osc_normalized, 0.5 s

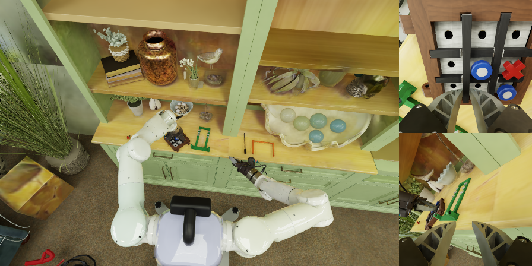R 478 -197 62, 72 65 -26, 27 -60 -75, 20. L 618 127 32, 20 -22 -95, 74 67 0, 7. Camera -100 -33 1222, 54 3 -84, 7 -100 1

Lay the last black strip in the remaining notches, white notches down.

[0.000, 0.000, 0.000, 0.000, 0.000, 0.000, 0.49, -0.001, 0.004, -0.011, -0.046, -0.039, 0.005, 1.00]
